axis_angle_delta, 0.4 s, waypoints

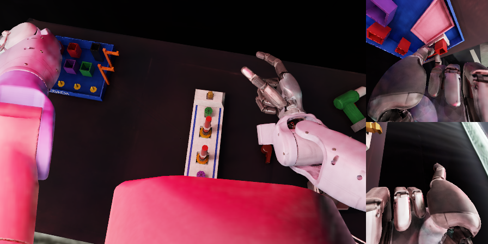R 550 -75 158, 45 89 1, -73 36 58, 94, tips -65 -36 198, -66 -149 200, -28 -75 101, -8 -76 93, 11 -84 84. L 568 533 42, 10 12 -99, -4 99 12, 9, tips -43 86 191, -42 101 189, -28 79 96, -7 80 91, 13 87 82. Camera 172 37 790, 34 4 -94, 13 -99 0

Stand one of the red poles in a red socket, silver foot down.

left position: -0.2 -1.6 4.6; rotation: 0.53 -0.85 0.07 0.2; gripper: 3.5; thumb: -0.3 -0.6 0.3; index: -0.2 0.7 0.3
